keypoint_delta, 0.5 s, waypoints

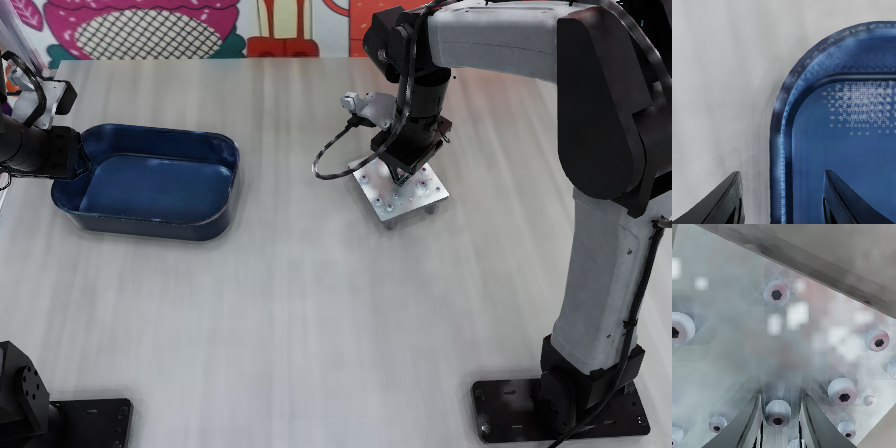R 115 584 457, 0 100 -1, 65 1 76, 20. L -369 585 465, 9 89 46, 99 -5 -9, 41. Camera 636, 2 85 53, 100 -3 0

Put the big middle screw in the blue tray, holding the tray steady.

R501501498503500502497500494 L499500500493501501502500499
